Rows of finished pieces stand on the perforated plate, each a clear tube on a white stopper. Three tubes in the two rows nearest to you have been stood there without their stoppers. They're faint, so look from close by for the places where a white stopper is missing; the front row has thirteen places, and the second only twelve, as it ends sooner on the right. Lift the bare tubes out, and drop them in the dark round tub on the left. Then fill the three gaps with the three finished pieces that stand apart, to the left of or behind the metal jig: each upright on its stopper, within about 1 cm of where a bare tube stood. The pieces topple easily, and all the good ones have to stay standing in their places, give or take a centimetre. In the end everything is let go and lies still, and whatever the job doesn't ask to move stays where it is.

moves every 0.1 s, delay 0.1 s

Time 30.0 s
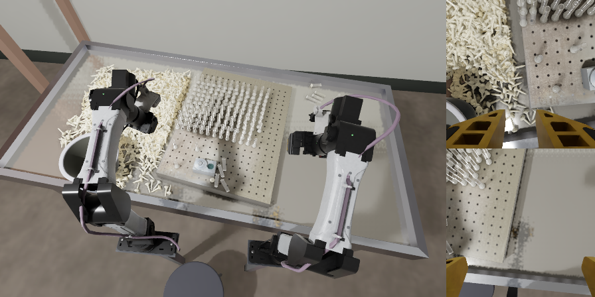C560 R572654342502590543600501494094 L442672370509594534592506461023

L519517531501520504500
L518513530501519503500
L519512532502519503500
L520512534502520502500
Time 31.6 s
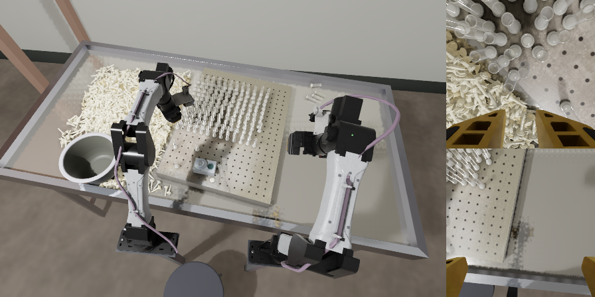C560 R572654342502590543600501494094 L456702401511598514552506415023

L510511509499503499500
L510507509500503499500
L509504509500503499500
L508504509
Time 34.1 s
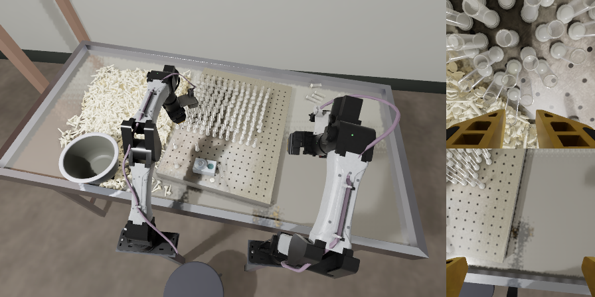C560 R572654342502590543600501494094 L459709405512599509549502413023

L503508497497501500500
L502509498
L501509499
L501507500499500501500
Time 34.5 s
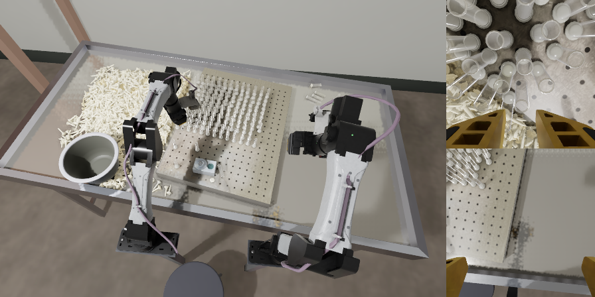C560 R572654342502590543600501494094 L460711404512599506548499412023

L501508500
L501509499
L501508499498500501500
L501507498
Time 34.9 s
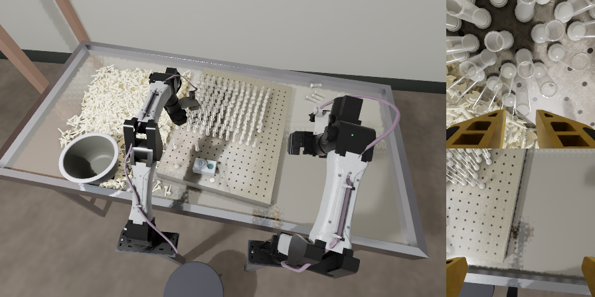C560 R572654342502590543600501494094 L460712404512599505548499412023

L501507499
L501505499
L501502500
hold
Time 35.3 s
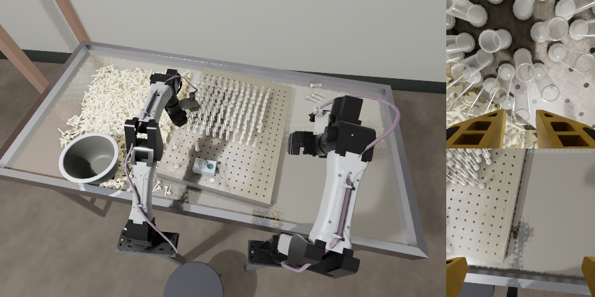C560 R572654342502590543600501494094 L460714404512599504548497412023

hold
hold
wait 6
L499502500
L499502499
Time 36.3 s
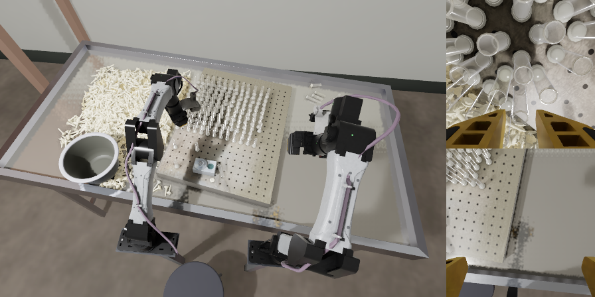C560 R572654342502590543600501494094 L461714404512599504547498412023

L499502499
L499503497
L499502498
L499501498
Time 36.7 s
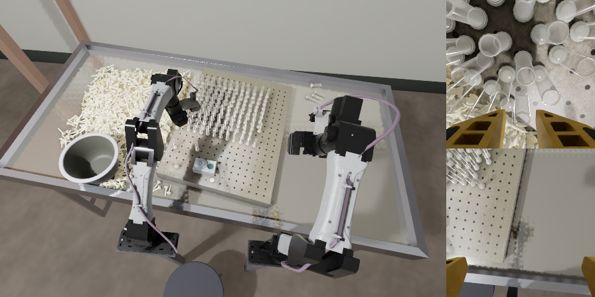C560 R572654342502590543600501494094 L461715404512599504547498412023

hold
hold
L500499499500500500486
L500499500500500500486
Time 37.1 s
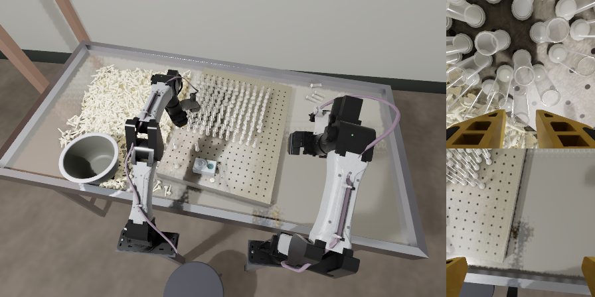C560 R572654342502590543600501494094 L460715404511599503547498412019

L500498500500500500494
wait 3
L500495501501500499506
L500491502
L500481501504500499500
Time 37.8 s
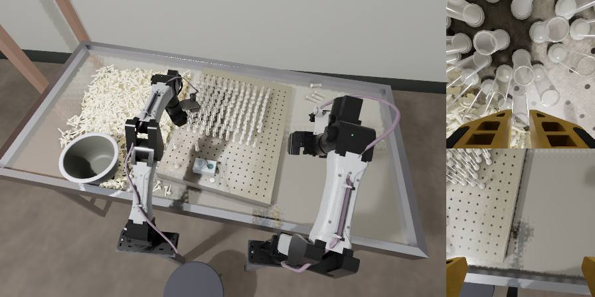C560 R572654342502590543600501494094 L460715404511599503548497412013

L501472503507500499500
L500461498507500498500
L498450492507500498500
L496442487507500498500
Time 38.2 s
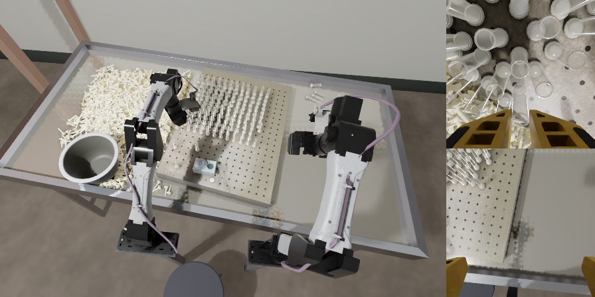C560 R572654342502590543600501494094 L460711403511599504548498412013

L495441486508499498500
L482446483509495498500
L469452479508491498500
L459466479505488498500
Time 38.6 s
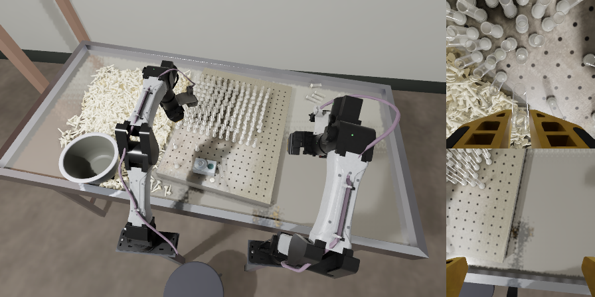C560 R572654342502590543600501494094 L459697397512599509548502412013

L452478483503486499500
L453488484501485499500
L466493488501489499500
L467491487502489499500
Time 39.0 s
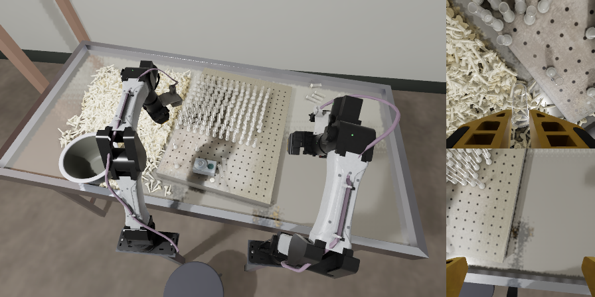C560 R572654342502590543600501494094 L446692390511599510560502420013

L464489486503488499500
L457488483502486499500
L464488487503489499500
L465489487502489499500
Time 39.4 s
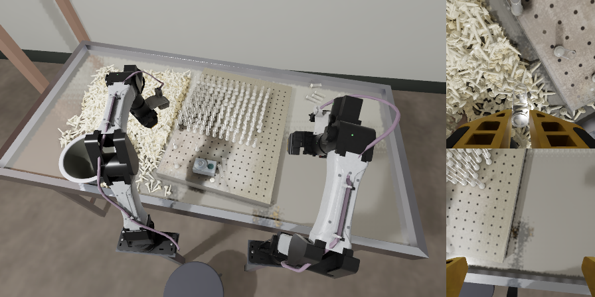C560 R572654342502590543600501494094 L435692385510599510569501428013

L465491485502489499500
L459491483502487499500
L467490486502489499500
L467490486503489499500
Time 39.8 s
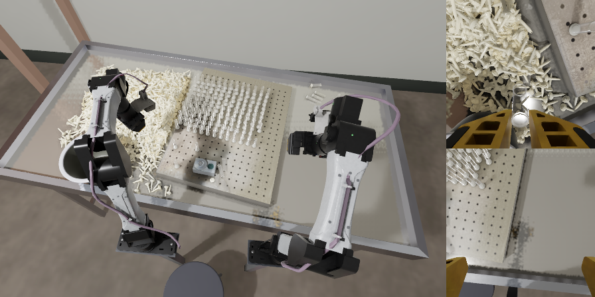C560 R572654342502590543600501494094 L423691380509599510577499436013

L465491484502489499500
L459491481502487499500
L467491485502490499500
L469491484502490499500
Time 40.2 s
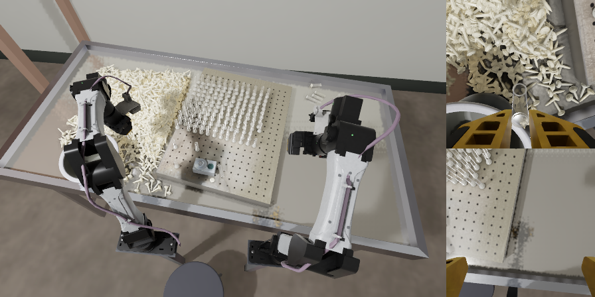C560 R572654342502590543600501494094 L412691376508599510584499446013

L468491483501490499500
L461491480501488499500
L468491484502490500500
L469495486503492500500
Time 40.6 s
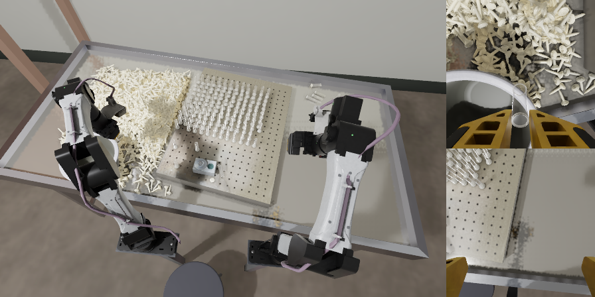C560 R572654342502590543600501494094 L401691370508599509590497457013

L467498486502493500500
L462501483502492500500
L468502486502494500500
L475508490502497500500
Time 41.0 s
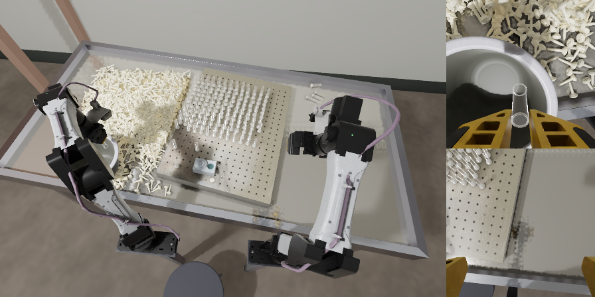C560 R572654342502590543600501494094 L391691365506599510594498467013

L481513492
L483516491
L484515491
L487513493
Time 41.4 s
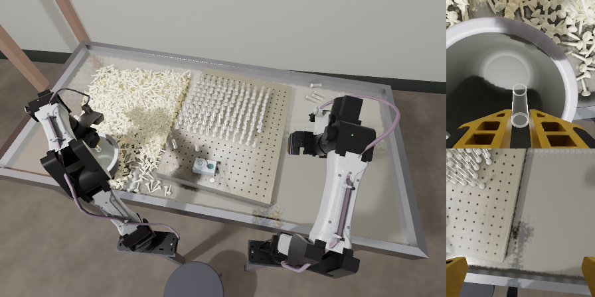C560 R572654342502590543600501494094 L385694362505599512595499469013

L489512494
L491513495
L491513495
L491513495
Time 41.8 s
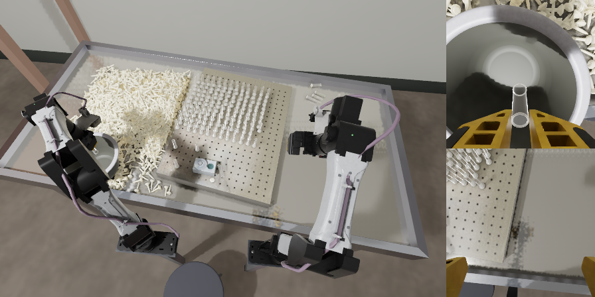C560 R572654342502590543600501494094 L382696361504599512595500468013

L491512495
L493511496
L495509497
L497508498
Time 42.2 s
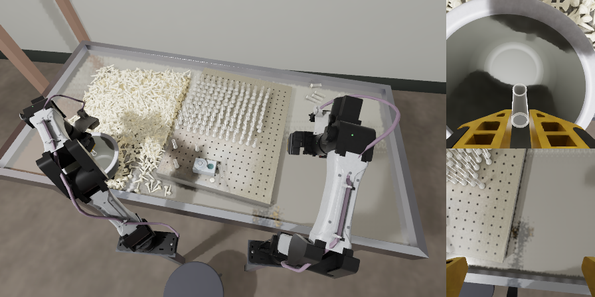C560 R572654342502590543600501494094 L380697360504599512595500468013

L497507498
L497507498
L497507498
L498506498
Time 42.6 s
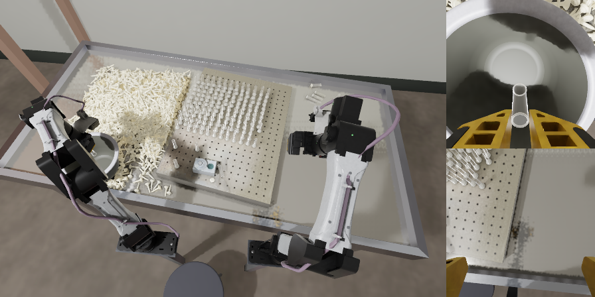C560 R572654342502590543600501494094 L380698360505599512595499468013

L500504499
hold
hold
hold
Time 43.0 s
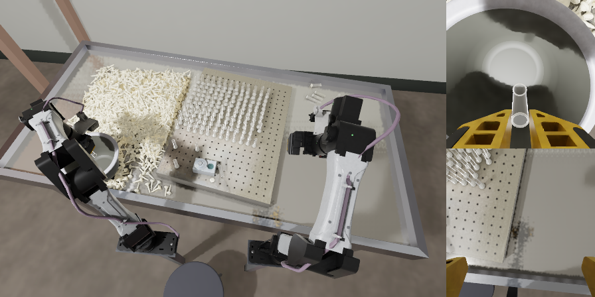C560 R572654342502590543600501494094 L380699359506599512595498468013

hold
hold
L500499500499500500514
L500499500499500500510
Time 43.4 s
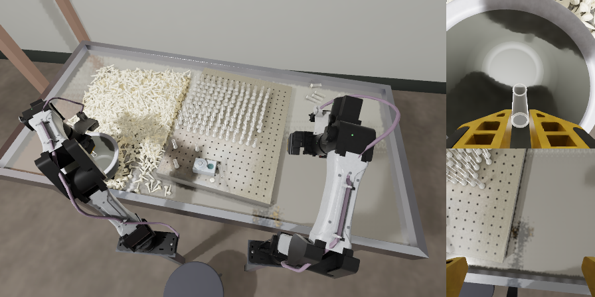C560 R572654342502590543600501494094 L380699359506599512595498468015

L500499500500500500505
hold
L500498500
L499498500
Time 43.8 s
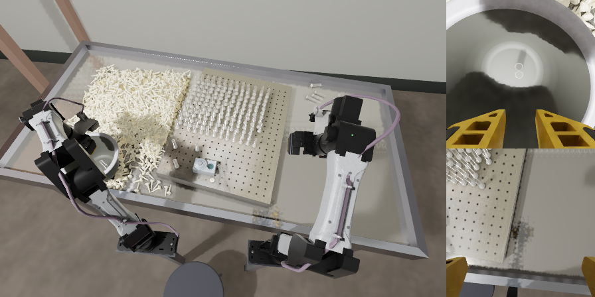C560 R572654342502590543600501494094 L380700359507599512595497468023

L503498501
L506498503
L516499506501502500500
L526499510501504500500
L538498514502506500500
L544494517504507500500
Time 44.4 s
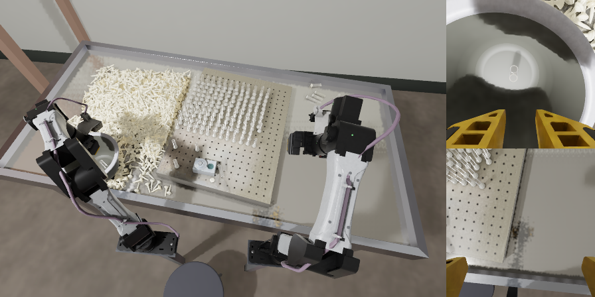C560 R572654342502590543600501494094 L383702361508599510594496465023

L538490514505505501500
L538488514505504501500
L540489515505504501500
L546490516505505500500
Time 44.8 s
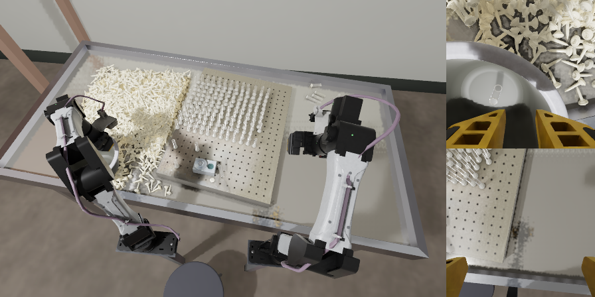C560 R572654342502590543600501494094 L395702366509599511591496458023

L536490512504503500500
L535490511505503500500
L537491513505503500500
L544491514505505500500
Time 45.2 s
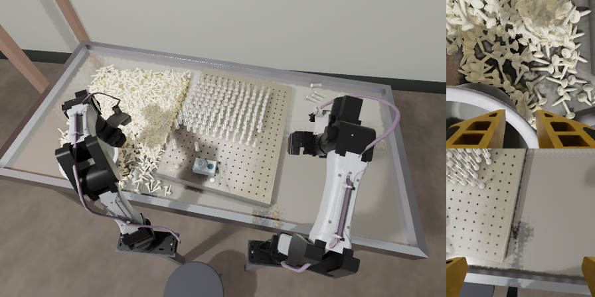C560 R572654342502590543600501494094 L406703370510599512588496452023

L536490512505504500500
L536490511505503499500
L538490512505504499500
L544491514505505499500
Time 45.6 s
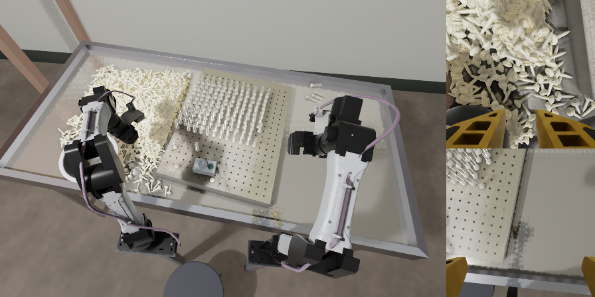C560 R572654342502590543600501494094 L417703375512598513585497447023

L537491511504504499500
L536492511504503499500
L537492514505503500500
L543492517505505500500
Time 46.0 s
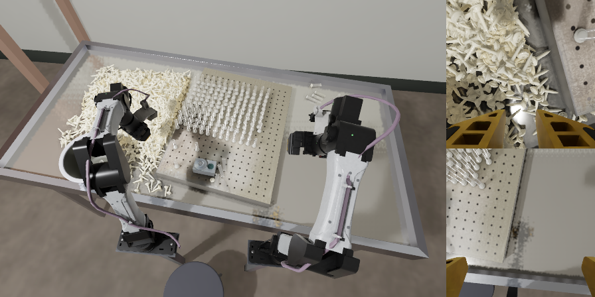C560 R572654342502590543600501494094 L428703379513598514581497442023

L535493514504504500500
L533493517504503499500
L536495520504503499500
L543497522505505499500
